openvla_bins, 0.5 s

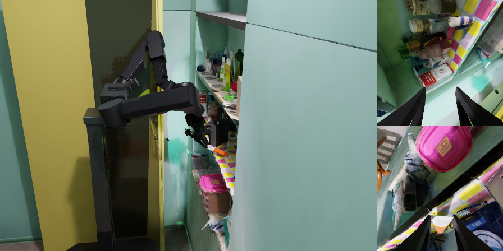R 97 100 1802, 44 86 25, 58 -49 65, 30. L 1 -151 2052, 63 36 69, -53 85 5, 41. Camera 758, 0 -94 -34

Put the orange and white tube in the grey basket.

129 104 117 192 148 144 0 128 128 128 128 128 128 104
